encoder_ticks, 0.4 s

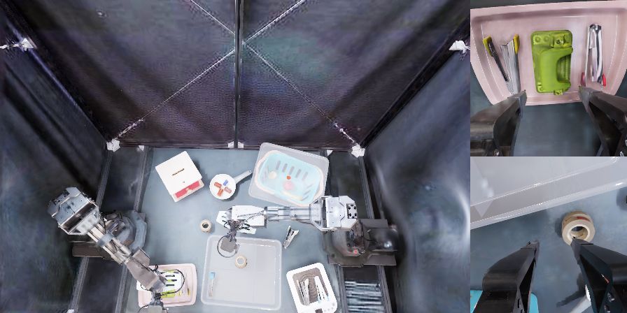R joints -4 23 -5 -1 72 -75, 33 -15 83, 0 -2 -100, 31 95 -2, 34. L joints -40 -5 39 0 55 45, -173 250 69, 1 0 -100, -7 100 0, 61. Camera -222 1 1250, 44 0 -90, 2 -100 1
2008,2312,1990,2040,2865,1193,34,1595,1993,2492,2049,2679,2563,61

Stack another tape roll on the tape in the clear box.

1974,2346,1977,2042,2832,1185,36,1595,1993,2492,2049,2679,2563,61
